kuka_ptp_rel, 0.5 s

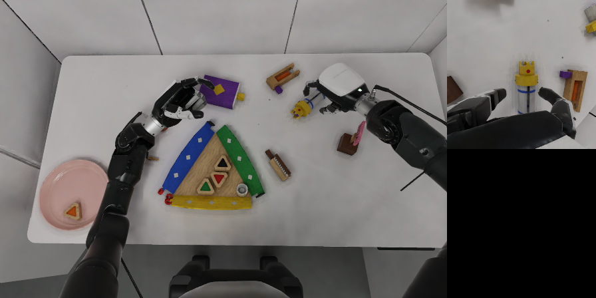R joints -47 -52 67 19 -10 -9 -1, 533 -238 82, 3 21 -98, 77 62 16, 48, tips -13 118 172, -10 189 169, -14 119 104, -35 126 109, -55 129 107. L joints -31 16 -14 36 -43 -5 -46, 487 52 201, -40 -80 44, 91 -37 15, 57, tips 4 111 177, 2 191 172, 10 120 106, 31 124 110, 49 127 105. Camera 150 -7 849, 32 2 -95, -2 -100 -3

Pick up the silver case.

R: PTP_REL {A1 -4.54, A2 5.24, A3 -1.94, A4 13.94, A5 12.32, A6 2.37, A7 12.06}
R: GRIP(59.4)
R: SET_thumb({thumb_x -0.2, thumb_y -1.3, thumb_z 0.2})
R: SET_index({index_x -0.2, index_y 1.3, index_z 0.0})
L: GRIP(62.8)
